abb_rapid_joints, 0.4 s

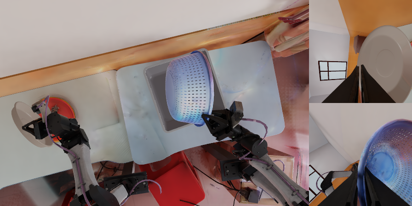R joints 29 77 38 58 -25 53, 320 -35 421, 55 78 29, 69 -24 -68, 12. L joints 25 104 58 25 -58 62, 344 612 270, 8 98 -18, 17 -19 -97, 3. Camera 395 166 1109, -2 -6 -100, -12 -99 6
T_ROB_R: MoveAbsJ [28.9,77.4,37.7,58.1,-24.8,53.1], vmax, fine, tool0;
T_ROB_R: g_MoveTo 12.1;
T_ROB_L: MoveAbsJ [25.2,103.8,57.9,25.5,-58.3,61.7], vmax, fine, tool0;
T_ROB_L: g_MoveTo 3.5;

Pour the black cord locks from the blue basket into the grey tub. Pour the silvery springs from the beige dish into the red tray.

T_ROB_R: MoveAbsJ [27.4,67.5,51.8,12.4,-28.6,31.5], vmax, fine, tool0;
T_ROB_R: g_MoveTo 0.0;
T_ROB_L: MoveAbsJ [33.2,93.8,63.4,-6.2,-38.0,41.4], vmax, fine, tool0;
T_ROB_L: g_MoveTo 0.0;
